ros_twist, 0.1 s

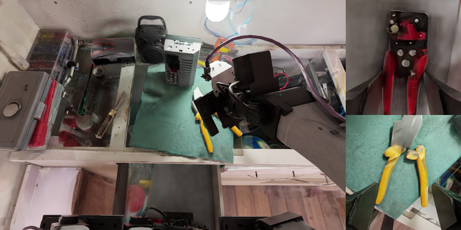R 298 -132 71, 45 30 -84, 55 -84 0, 86. L -17 -19 -155, -6 -52 -85, -100 3 5, 62. Camera 77 -7 568, 41 1 -91, 1 -100 0

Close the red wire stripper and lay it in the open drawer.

right_twist: {linear: {x: 0.000, y: 0.000, z: 0.000}, angular: {x: 0.00, y: 0.00, z: 0.00}}
right_gripper: {position: 0.087}
left_twist: {linear: {x: -0.002, y: 0.002, z: -0.009}, angular: {x: 0.01, y: 0.03, z: -0.01}}
left_gripper: {position: 0.023}
